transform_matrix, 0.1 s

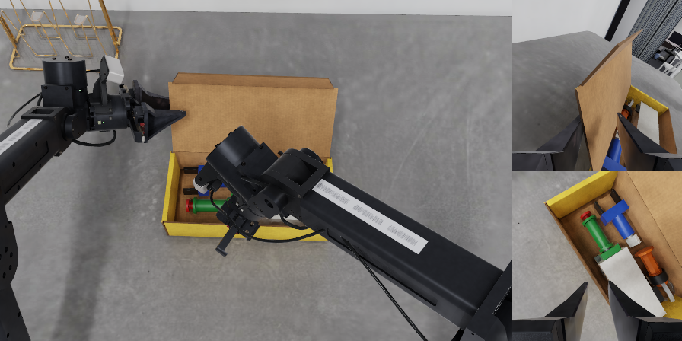R 298 11 140, 26 24 -94, 83 -55 9, 22. L 475 128 152, 26 -93 -26, -86 -35 38, 34. Camera 1 -3 853, 45 -1 -89, 1 -100 1
right matrix: 0.494 0.830 0.258 0.298 0.801 -0.550 0.235 0.011 0.337 0.091 -0.937 0.140; gripper: 0.022
left matrix: 0.445 -0.856 0.265 0.475 -0.126 -0.352 -0.927 0.128 0.887 0.379 -0.265 0.152; gripper: 0.034

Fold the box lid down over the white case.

right matrix: 0.586 0.720 0.371 0.289 0.670 -0.689 0.277 0.024 0.455 0.086 -0.886 0.150; gripper: 0.006
left matrix: 0.251 -0.932 0.260 0.463 -0.206 -0.314 -0.927 0.130 0.946 0.180 -0.271 0.161
